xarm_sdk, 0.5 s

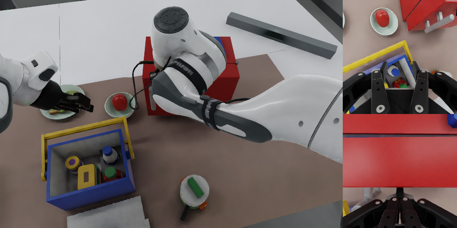R 624 -104 257, 32 -6 -94, -22 -98 -2, 0. L 557 174 300, 20 -41 -89, -38 -87 32, 51. Camera 135 9 834, 54 -13 -83, -23 -97 0
right.set_servo_cartesian([623.7, -103.7, 257.4, -179.1, -19.1, -13.0])
right.set_gripper_position(4)
left.set_servo_cartesian([556.8, 173.8, 300.1, 160.5, -19.1, -17.1])
left.set_gripper_position(493)

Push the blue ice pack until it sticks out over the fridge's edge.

right.set_servo_cartesian([613.4, -108.5, 307.4, -179.9, -20.4, -13.7])
right.set_gripper_position(0)
left.set_servo_cartesian([556.8, 173.5, 300.3, 160.4, -19.1, -17.0])
left.set_gripper_position(487)
